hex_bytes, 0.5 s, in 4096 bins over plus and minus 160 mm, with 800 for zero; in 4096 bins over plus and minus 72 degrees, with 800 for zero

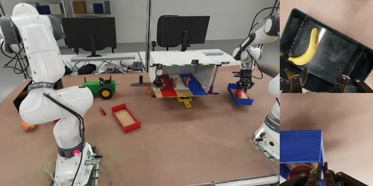R 820 659 1071, -11 80 -59, 99 2 -16, 4. L -729 534 1053, -1 100 1, 62 1 -78, 59. Camera 723, 0 53 85, 100 -1 0

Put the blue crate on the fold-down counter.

8078018068007FD7FBFF78008008008008008004B1
